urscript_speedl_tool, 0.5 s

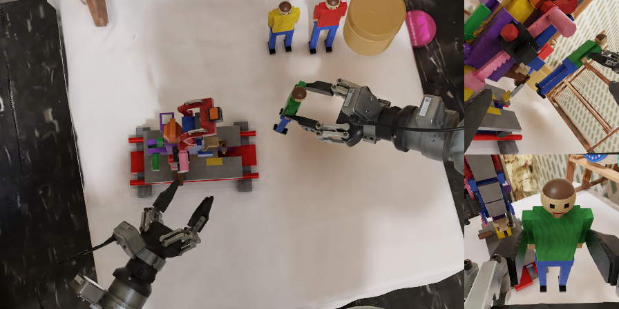R 103 1136 368, -84 42 36, 39 -2 92, 54. L -60 1208 244, 54 -4 84, 56 -73 -39, 100. Camera 1359, 0 97 24, 100 0 0

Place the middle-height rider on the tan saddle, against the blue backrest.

speedl(in_tool([0.007, -0.074, 0.067, 0.40, -0.08, -0.19]), a=5) # right
rq_move(225) # right
speedl(in_tool([-0.003, 0.000, 0.000, 0.00, 0.00, -0.01]), a=5) # left
rq_move(1) # left
